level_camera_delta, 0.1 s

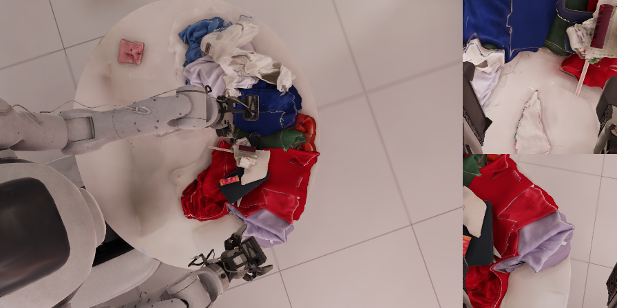R 75 1256 -149, 71 56 44, 52 2 -86, 121. L 6 1363 205, 43 90 2, 2 1 -100, 93. Camera 1575, 0 100 8, 100 0 0

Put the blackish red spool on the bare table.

L520514475500502508493
